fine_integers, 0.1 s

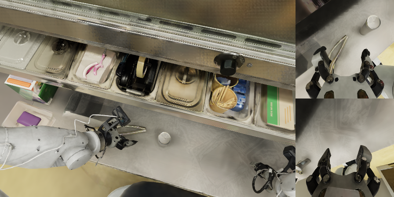R 338 -368 97, 32 -2 -95, -57 -80 -17, 84. L 358 160 98, 55 -46 -70, -60 -80 6, 99. Camera 182 27 864, 41 11 -91, 26 -97 0
33800,-36793,9665,-28681,9512,-4787,8359,35787,15977,9805,25214,-8051,10339,9920

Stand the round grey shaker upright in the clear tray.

33783,-36777,9649,-28683,9513,-4787,8430,35962,13033,10010,24833,-8649,10564,9994
